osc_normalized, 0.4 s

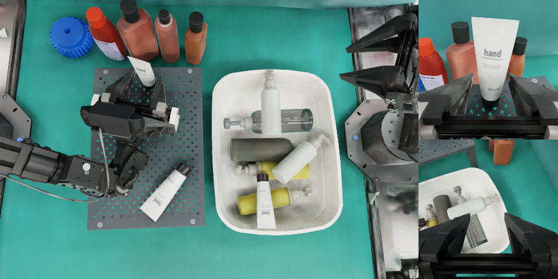R 79 -261 276, 27 68 -68, 94 -35 1, 45. L 89 86 175, 97 -18 -14, -18 -98 4, 44. Camera -127 -8 691, 18 -5 -98, 0 -100 5

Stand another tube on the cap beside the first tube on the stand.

[0.000, 0.000, 0.000, 0.000, 0.000, 0.000, -0.39, -0.223, 0.042, 0.033, -0.004, 0.039, -0.010, -0.36]
